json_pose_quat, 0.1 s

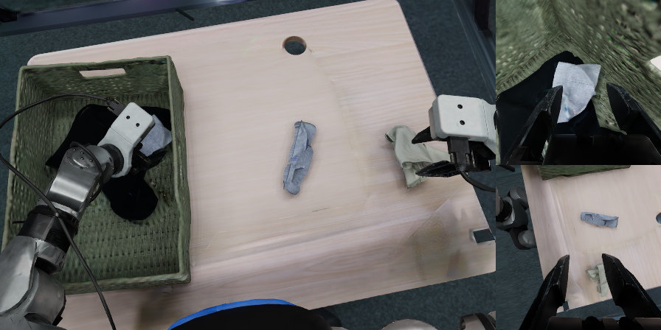R 234 -270 213, 14 55 -83, 97 -26 -1, 40. L 405 113 44, 48 -46 -74, -75 -65 -9, 56. Camera 83 -2 734, 33 -7 -94, -20 -98 0
{"right": {"position": [0.234, -0.270, 0.213], "rotation": [0.183, -0.758, -0.582, -0.232], "gripper": 0.040}, "left": {"position": [0.405, 0.113, 0.044], "rotation": [0.112, 0.842, -0.402, 0.341], "gripper": 0.056}}

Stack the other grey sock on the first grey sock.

{"right": {"rotation": [0.184, -0.757, -0.583, -0.231]}, "left": {"position": [0.408, 0.108, 0.018], "rotation": [0.111, 0.841, -0.406, 0.342], "gripper": 0.016}}
